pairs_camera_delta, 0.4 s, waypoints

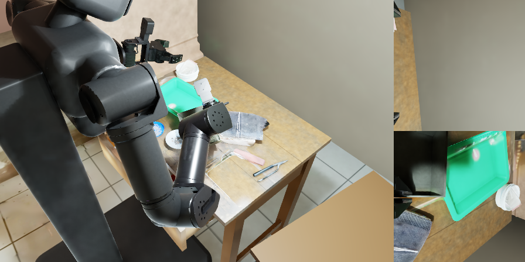R 54 -49 1181, -2 -2 100, 93 -37 1, 2. L -74 -323 1283, 84 -18 51, 50 62 -61, 107. Camera 920, 0 -70 -72

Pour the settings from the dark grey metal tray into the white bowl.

R: position x=+16 y=+46 z=-27 rotation rx=-4.3 ry=-2.9 rz=+0.2 grip=-2
